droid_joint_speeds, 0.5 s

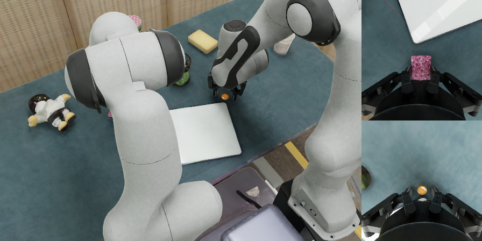R joints 8 18 1 -144 0 162 6, 454 -181 16, 0 0 -100, -67 -74 0, 56. L joints -5 22 -2 -130 2 151 70, 530 188 43, -1 1 -100, -83 56 2, 51. Camera -293 346 1121, 52 -24 -82, -42 -91 0

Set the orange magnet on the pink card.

[0.00, 0.00, 0.00, 0.00, 0.00, 0.00, 0.00, 0.81, -0.05, -0.07, -0.03, -0.13, 0.02, 0.06, -0.10, 0.87]
